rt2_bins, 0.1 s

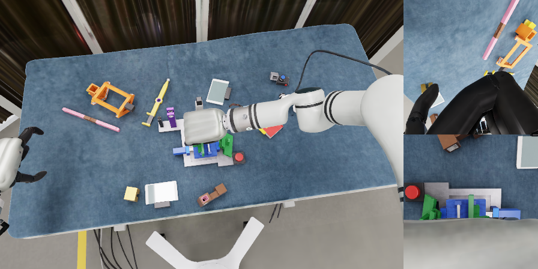R 381 -24 82, -24 0 -97, 2 100 -1, 5, tips -14 100 100, -34 109 130, -30 86 77, -42 86 60, -61 81 54. L 371 358 180, 31 -46 -83, 91 -9 40, 84, tips 16 77 130, 33 148 143, 31 83 84, 45 84 67, 61 81 58. Camera 147 10 760, 35 -5 -93, -14 -99 0

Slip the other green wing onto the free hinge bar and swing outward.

0 126 125 128 126 129 129 255 128 128 128 128 128 128 128 128 128 128 128 128 128 128 128 128 128 128 128 128 128 31 128 128 128 128 128 128 128 128 128 128 128 128 128 128 128
